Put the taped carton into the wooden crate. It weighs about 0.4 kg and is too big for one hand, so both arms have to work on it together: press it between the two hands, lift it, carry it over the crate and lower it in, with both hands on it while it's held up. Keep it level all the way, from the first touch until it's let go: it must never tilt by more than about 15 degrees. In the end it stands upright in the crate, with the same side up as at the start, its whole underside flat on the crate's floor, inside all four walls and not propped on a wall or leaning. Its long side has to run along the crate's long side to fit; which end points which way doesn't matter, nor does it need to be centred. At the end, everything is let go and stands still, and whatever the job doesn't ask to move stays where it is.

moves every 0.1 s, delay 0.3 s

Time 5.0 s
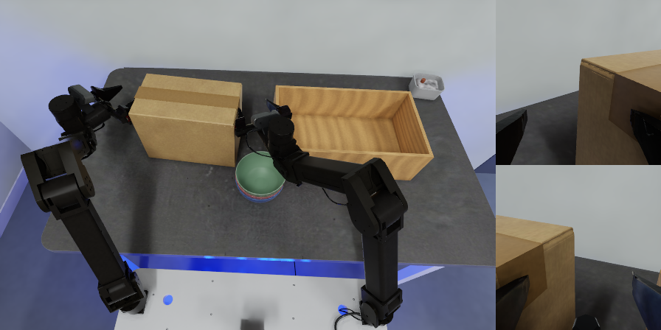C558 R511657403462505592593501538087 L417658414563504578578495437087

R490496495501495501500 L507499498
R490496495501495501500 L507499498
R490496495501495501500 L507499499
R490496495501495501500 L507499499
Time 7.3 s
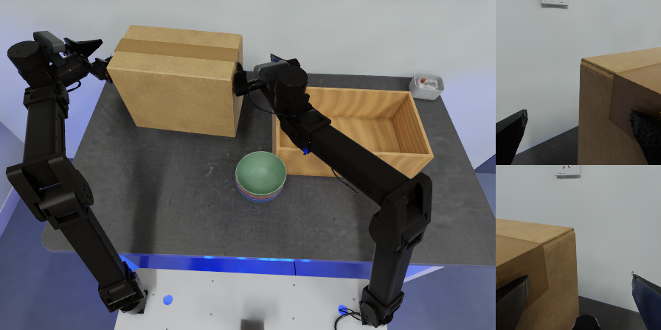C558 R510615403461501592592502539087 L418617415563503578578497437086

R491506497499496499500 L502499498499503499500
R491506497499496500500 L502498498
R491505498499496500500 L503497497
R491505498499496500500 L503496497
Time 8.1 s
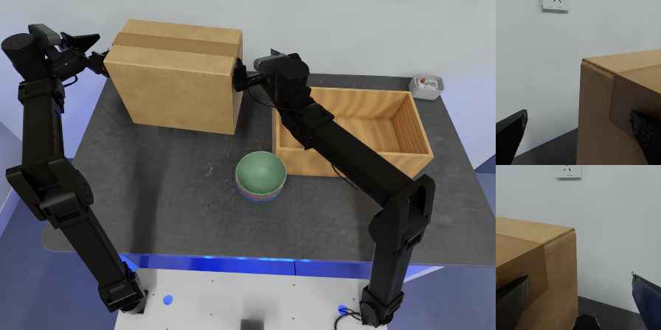C558 R510613403461503592592502539087 L417615415563504578578495437086

R492503497500496500500 L503497497
R492503497500496500500 L503498497500503500500
R492503497500496500500 L503498497
R492503497500496500500 L503498497500503500500
R492503497500496500500 L503498497501503500500
R492503497500496500500 L503498497501503500500
R503504498500496500500 L515497497
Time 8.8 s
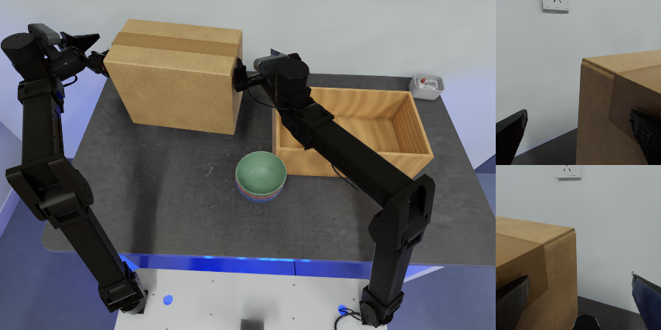C558 R510613403461503592592502539087 L417614415563504578578495438086

R514505499499496500500 L526498497
R529503501500496500500 L540496498500502500500
R537501502500496501500 L549493498
R546502502500496501500 L557492498501500501500
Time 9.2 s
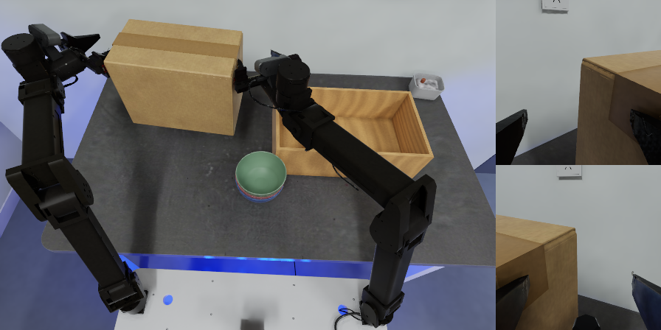C558 R513614403460504592592501540087 L420615415563504578578494437086

R551503502500495501500 L563493499
R555503502500494501500 L567494499
R555502501500494501500 L568494499501499500500
R554501501500494501500 L567494499
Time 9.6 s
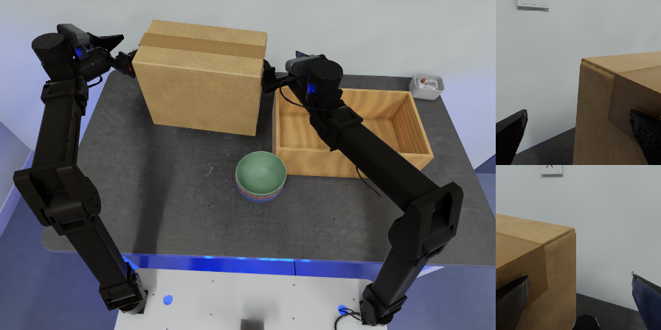C558 R530615404460504592592502540087 L437614414563505578578494437086

R554501500501493501500 L566494499501498500500
R554500499501492501500 L566494499
R553500499500492501500 L566495499
R553499499500493500500 L566495500501498500500
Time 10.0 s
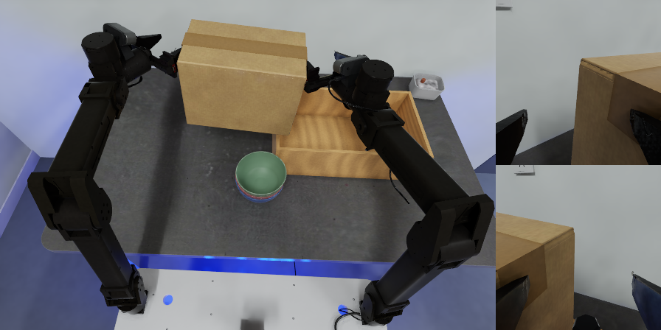C558 R558616405459504591591503541087 L465612414561506579579495439086

R553499500500493500500 L565494502
R554499500500493500500 L566496502500498499500
R554499500499492500500 L566498502
R551499499499493500500 L563499501500498499500
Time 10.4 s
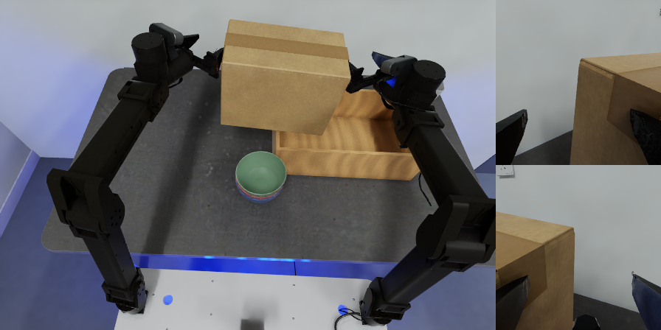C558 R580616406457504590590504542087 L487611412560507580580496440086

R549500499500493500500 L561500502
R543502499500493500500 L555502502500497500500
R539503499499493500500 L551504502
R531510498499493500500 L543511502
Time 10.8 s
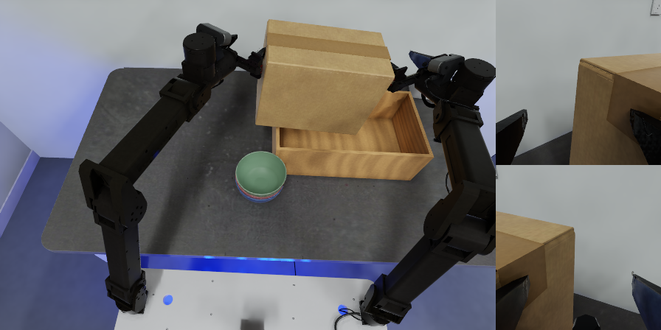C558 R604616407455504589590504544087 L511611412559507580581496441086

R526516497499494501500 L538518502
R518525497500494501500 L530528503500498499500
R513529497500494500500 L525532503
R504537497500495500500 L516540502
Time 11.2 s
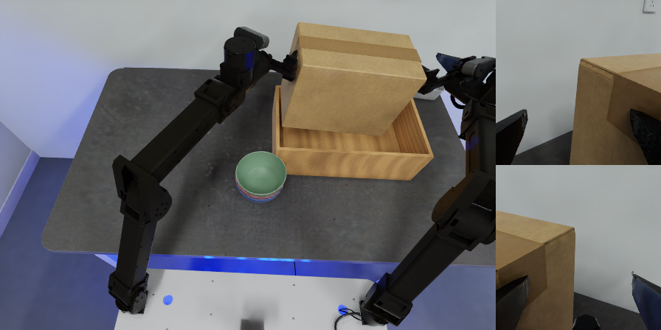C558 R622619407454504588589505546087 L529613411558508581582497442086

R498546496500495500500 L510547502
R493548497500495500500 L506548501
R493546496501495500500 L505541500503500498500
R493538496501496500500 L505532500504501497500
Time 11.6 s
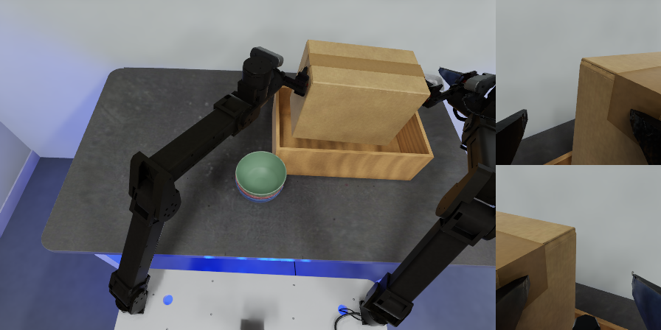C558 R629631407453505588588505547087 L536628411556510582583497444086

R492533496501496500500 L505528500504501497500
R492523497500496500500 L505523499503501497500
R492516497500496501500 L505523499503501498500
R492512497499496501500 L504520500503501498500
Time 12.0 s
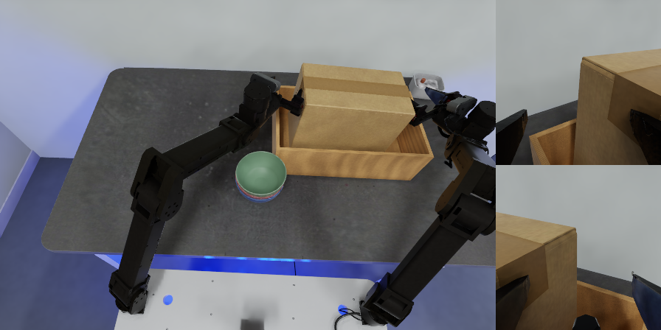C558 R630648407452504588588505548087 L536645411555510583583497445086

R492511497499496501500 L504519500502501498500
R492509497498496501500 L505510499
R492506496499496501500 L504502499502501499500
R491506496498496501500 L504501499
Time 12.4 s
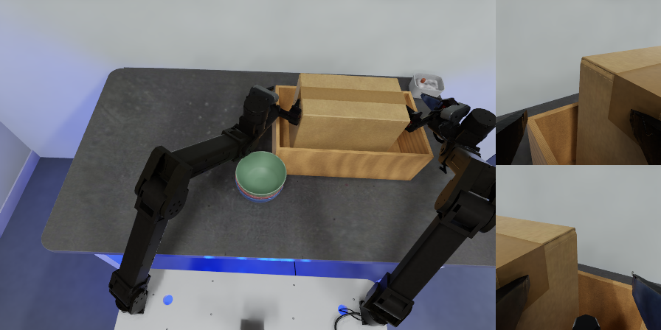C558 R630653407452504588588503548087 L536654411555509583583497445086

R492505497498496502500 L504501499
R492505497498496502500 L504501499
R491505497498496502500 L504501499
R491505497498496502500 L504501499
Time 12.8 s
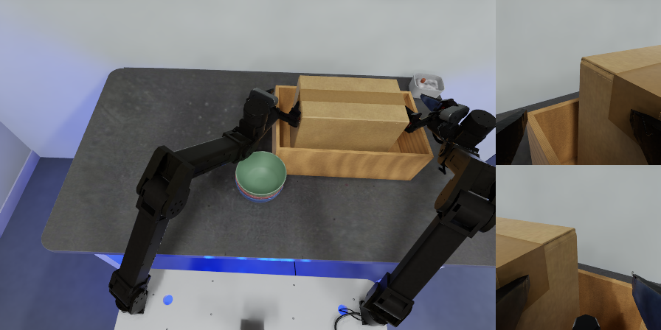C558 R630654407452503588588503548087 L536656411555509583583496445086

R492505497498496502500 L504501499
R492505497498496502500 L504501499
R492505496498496502500 L504501499
R492505496498496502500 L504501499
R492505497498496502500 L504501499
R492505497498496502500 L504501499
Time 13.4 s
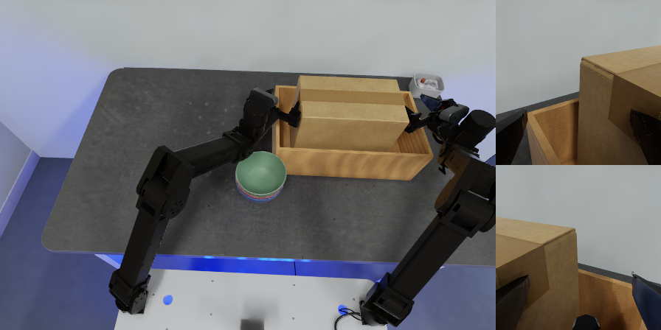C558 R630654407452503588588503548087 L536656411555508583583496445086

R501503498498496502500 L495501500
R510501499498496502500 L486500501
R514501499497498502500 L483499503
R519503501497502502500 L481500507
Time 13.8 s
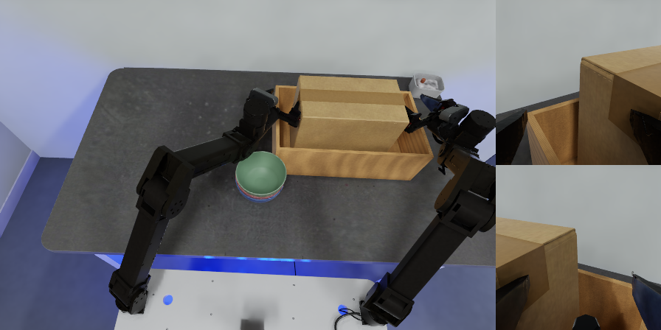C558 R630654407451503587587503549087 L536656411555508583583496445086

R521504502497505501500 L478500511501496500500
R523505503497506501500 L476499513501494500500
R525506503497508501500 L475499514501493500500
R526507503497509502500 L474500515500492501500
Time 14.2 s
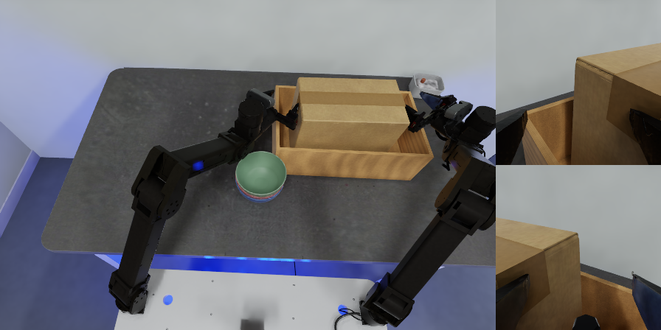C558 R629652407443502582582503556087 L536655409562507578579496439086

R529506502496510502500 L471501516499491501500
R532504502496511502500 L468501516499489501500
R533501496496511501500 L466501511499488502500
R532499490496511501500 L466499505499489502500
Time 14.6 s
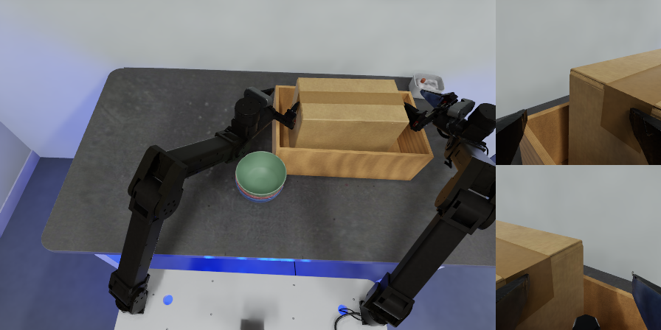C558 R630650407440502580580502560087 L535652408565505576576495435087

R530496474497511501500 L467496490499489502500
R529495461497511501500 L469494477499489502500
R528497452498510501500 L474494467500489501500
R526498448498510501500 L475496463500488501500
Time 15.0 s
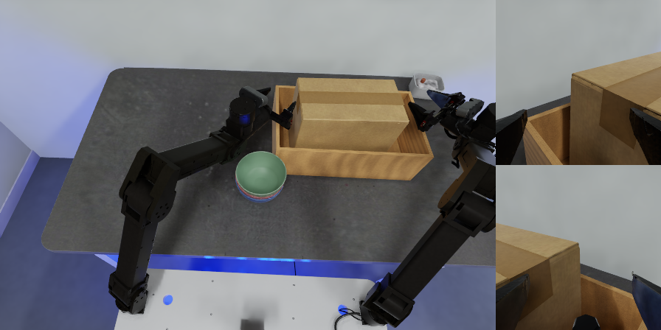C558 R632648403441502581581503559087 L532649404565506576576495435087

R523502468498510501500 L475501484500488501500
R521504490498510500500 L476504507500488501500
R519508502497511501500 L475508519499487502500
R520509503497511502500 L475509519498487502500
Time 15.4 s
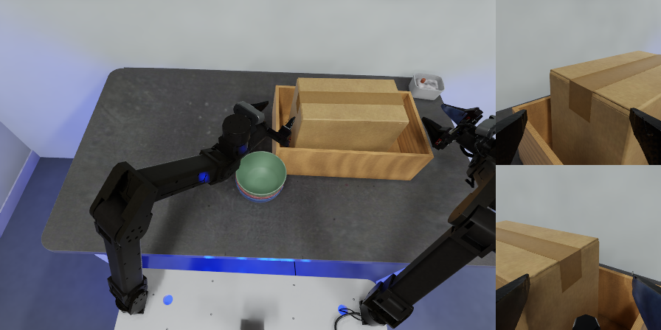C558 R634644385441502581581504559087 L530645386566505575575495434087

R521508503497511502500 L476509519498488502500
R521507503497511501500 L477509518499488502500
R518507503497510501500 L482508514499490502500
R512505502498507501500 L489505508499494502500
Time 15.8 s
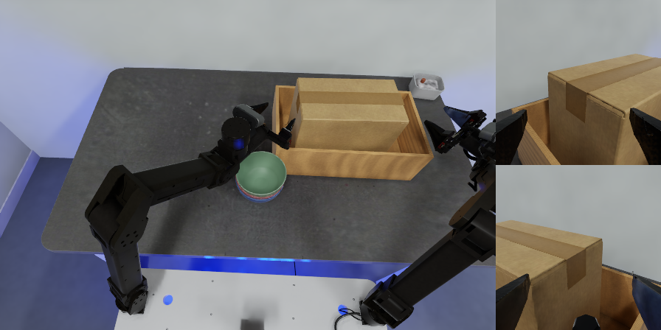C558 R634643383441502581581502559087 L529644385564504576576495436087

R506502502499503500500 L494502504500497501500
R503500501 L496501503
L498500502
hold
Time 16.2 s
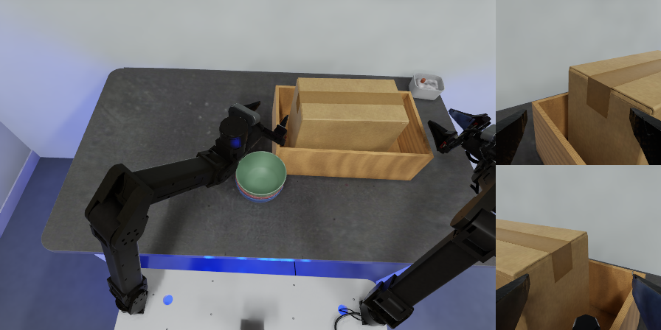C558 R639645384447504585585505552087 L524646389558507581582496442087

hold
hold
hold
hold
